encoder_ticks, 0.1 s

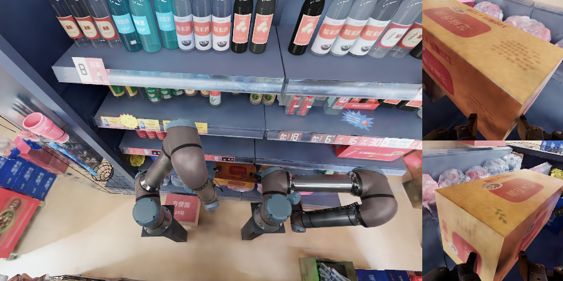R joints -7 -12 139 17 55 -276, 292 -286 -458, 66 57 -48, -1 65 76, 55. L joints 13 -55 137 -39 62 103, 346 -36 -456, 61 -53 -59, 1 75 -66, 54. Camera -196 -11 729, 55 1 -83, -2 -100 -2
1967,1906,3628,2242,2673,-1094,55,2201,1425,3602,1600,2754,3216,54

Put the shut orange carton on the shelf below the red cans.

1974,1973,3592,2249,2638,-1099,54,2222,1464,3583,1556,2758,3227,54
